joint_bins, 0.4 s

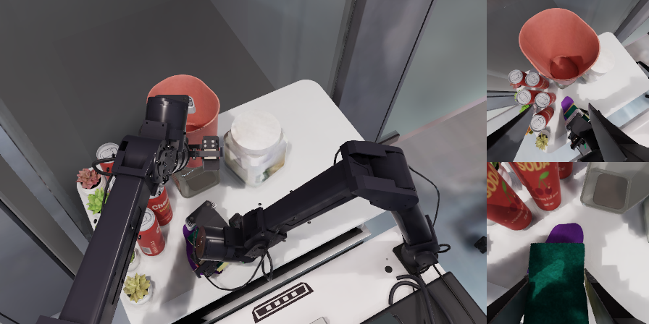R joints 68 115 66 -16 26 43, 235 61 40, 52 16 -84, 30 -95 1, 68. L joints -39 86 92 -57 -10 -8, 330 73 294, 51 -27 -82, -47 -88 0, 87. Camera -153 191 1035, 47 -25 -85, -47 -88 0

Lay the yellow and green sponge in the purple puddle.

130 138 135 130 129 130 81 128 128 128 128 128 128 255
